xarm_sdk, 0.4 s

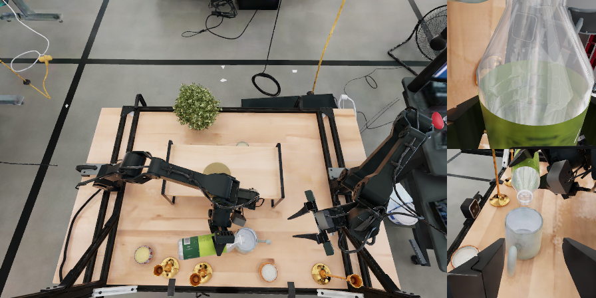R -175 -201 198, -18 88 -43, 98 22 3, 45. L -230 32 132, -83 10 -56, -56 -19 80, 62. Camera -253 8 928, 42 1 -91, 1 -100 0
right.set_servo_cartesian([-175.5, -200.9, 197.7, 176.3, -64.4, 105.8])
right.set_gripper_position(482)
left.set_servo_cartesian([-229.6, 31.9, 131.6, 124.7, 12.4, -88.4])
left.set_gripper_position(661)

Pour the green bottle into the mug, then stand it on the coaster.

right.set_servo_cartesian([-175.7, -201.0, 197.7, 176.2, -64.3, 105.9])
right.set_gripper_position(492)
left.set_servo_cartesian([-228.5, 25.7, 144.6, 119.8, 22.7, -89.0])
left.set_gripper_position(225)
